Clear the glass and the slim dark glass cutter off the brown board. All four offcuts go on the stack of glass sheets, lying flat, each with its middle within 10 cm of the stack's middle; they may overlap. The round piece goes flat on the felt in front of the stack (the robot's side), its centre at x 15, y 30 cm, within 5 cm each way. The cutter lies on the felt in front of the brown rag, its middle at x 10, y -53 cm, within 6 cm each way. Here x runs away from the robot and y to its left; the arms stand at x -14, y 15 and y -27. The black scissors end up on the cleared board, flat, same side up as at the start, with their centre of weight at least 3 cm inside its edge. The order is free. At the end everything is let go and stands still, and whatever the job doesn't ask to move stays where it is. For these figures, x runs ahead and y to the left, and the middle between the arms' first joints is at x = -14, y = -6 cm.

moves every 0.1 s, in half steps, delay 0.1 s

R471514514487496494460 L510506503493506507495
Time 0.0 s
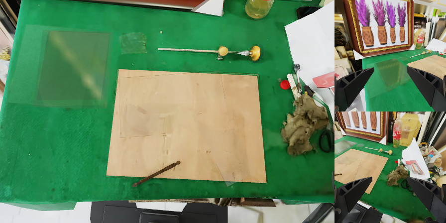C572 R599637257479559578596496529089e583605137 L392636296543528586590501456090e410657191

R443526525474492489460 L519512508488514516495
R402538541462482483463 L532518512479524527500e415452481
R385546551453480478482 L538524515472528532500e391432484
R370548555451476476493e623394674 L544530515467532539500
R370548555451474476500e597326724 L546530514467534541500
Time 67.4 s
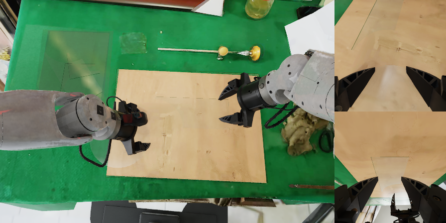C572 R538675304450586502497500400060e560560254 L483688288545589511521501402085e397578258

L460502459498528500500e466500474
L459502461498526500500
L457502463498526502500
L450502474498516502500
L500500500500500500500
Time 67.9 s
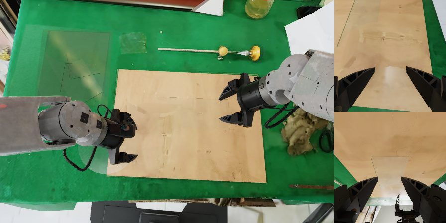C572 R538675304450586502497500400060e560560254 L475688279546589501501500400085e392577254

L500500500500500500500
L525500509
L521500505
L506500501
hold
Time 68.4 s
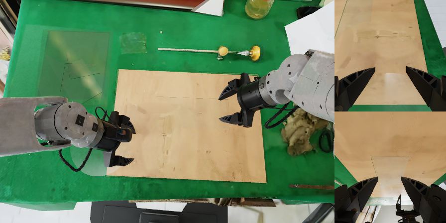C572 R538675304450586502497500400060e560560254 L475688278546589499497500400085e391576253

hold
L490500499
L475502495
L465502492
L465504490
L467504494
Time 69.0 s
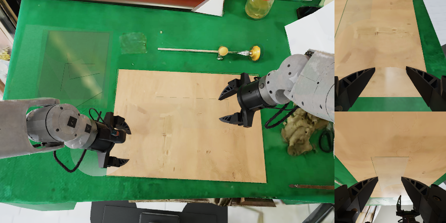C572 R538675304450586502497500400060e560560254 L471688277547588499496501400085e388576250

L467502496
L467502496
L467502498
L466504498
L464504499e474512473
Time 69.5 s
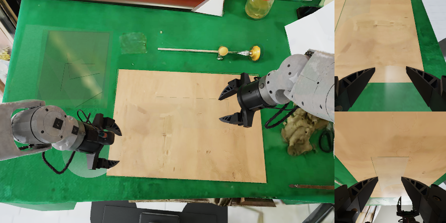C572 R538675304450586502497500400060e560560254 L464688276547588499496501400085e383576245

L466506500e477514475
L470508502
L470510502
L468512502
L458512501
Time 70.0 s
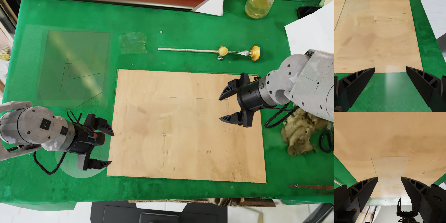C572 R538675304450586502497500400060e560560254 L459688276548588499496501400085e379577240

L446512501
L436512500499498506500
L441504499
L440504502e469524449
L438504504e471528447
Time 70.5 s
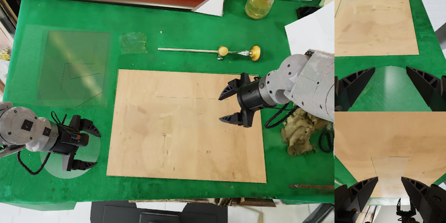C572 R538675304450586502497500400060e560560254 L448689275546589498495500400085e375578233

L500500500500500500500
L500500500500500500500
L512502500
L512500500
L516500500
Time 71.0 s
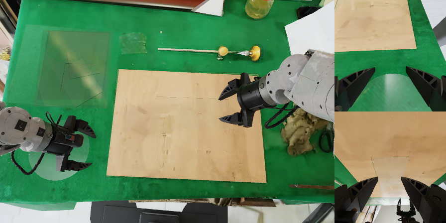C572 R538675304450586502497500400060e560560254 L445689275545589497493500400085e374580231

L522500499
L528502500
L522502497e508498517
L506500497
hold
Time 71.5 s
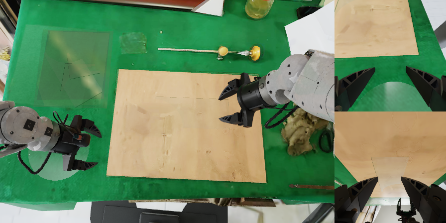C572 R538675304450586502497500400060e560560254 L449689275545589497493500400085e375579234

hold
L496502499
L488502500500496500500
L482504500
L480504503500494500500
L474504503
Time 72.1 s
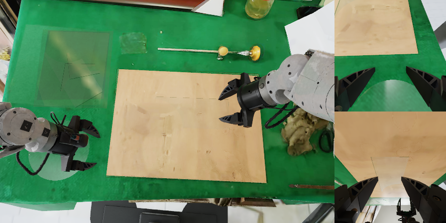C572 R538675304450586502497500400060e560560254 L447689275546589498495500400085e374580232

L468504502
L464504503
L464504503
L454504504
L444504503
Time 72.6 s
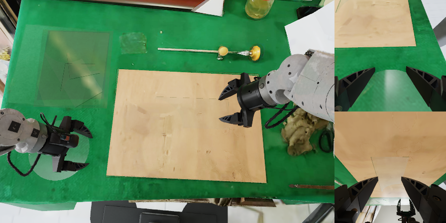C572 R538675304450586502497500400060e560560254 L441689274547588498495500400085e371582226

L438504504
L438504504e482538450
L440504506e484540452
L444504505
L500500500500500500500
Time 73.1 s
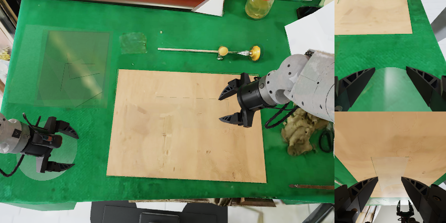C572 R538675304450586502497500400060e560560254 L430689273546589497494500400085e368586218

L500500500500500500500
L490502485498510502500
L488500502
L494502503
L494502503
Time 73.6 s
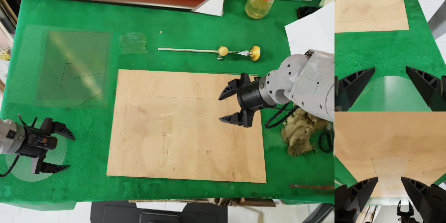C572 R538675304450586502497500400060e560560254 L429689273546589496493500400085e367587216

L496502502
L496500502
L496502502
L496502502
L487502506500496502500
L479502511500494502500
L475504513502494502500
L473504513502494504500
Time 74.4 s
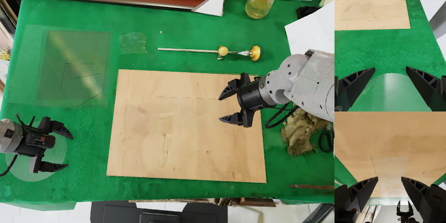C572 R538675304450586502497500400060e560560254 L427689274546589497494500400085e367588215

L481504508
L487504506
L491504505
L490504503
L490480503
L490454503
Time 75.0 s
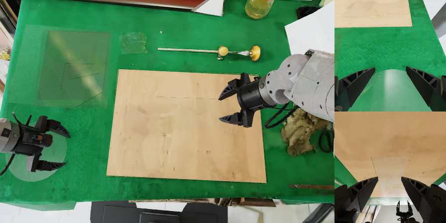C572 R538675304450586502497500400060e560560254 L424689274544590498496500400085e367590213

L507458511
L510478517505498495500
L503494508
L501496504
L501496504
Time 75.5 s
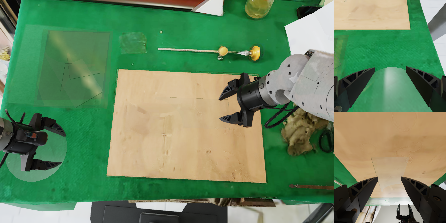C572 R538675304450586502497500400060e560560254 L424684274544590498497500400085e366596207

L501494504
L501494506
L501496506
L501496506
L501496504
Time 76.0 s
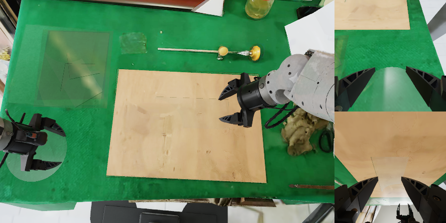C572 R538675304450586502497500400060e560559253 L424684274544590498497500400085e366595208

L501496504
L501496504
L501496504
R514476498500504498480 L533492518502506504500
R526452497499510496480 L566490530501512510500
R580464496498538486490 L589492531499522522500
R624488488495562478500 L617494535499524522500e584432653
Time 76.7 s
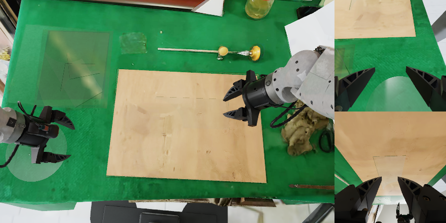C572 R543670304452588505489500401041e561555250 L433681281541591499494502400085e372580223

R647498479491570479500 L634494537501528520500e597464641
R645498482490570481500 L636494541500526518500
R647500483488570481500e505490489 L635494545503524520500
R647498483488570481500e500498498 L637490549505526520500
R651498483484568482500 L639488549506526517500e631512582
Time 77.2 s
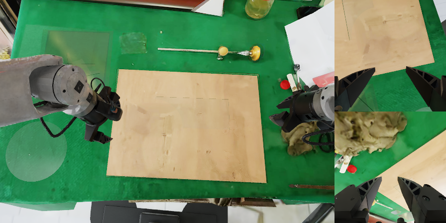C572 R579669300478596519431498427041e565549244 L465679292523597494474500403085e399570255

R649498483480568484500 L640488551508524517500e633524566
R647500483480570488500 L641492547506522515500
R647500485481568490500 L641490549506524515500
R641502486479566493500 L635490549508524515500
R634504489479566495500 L633490548510522515500
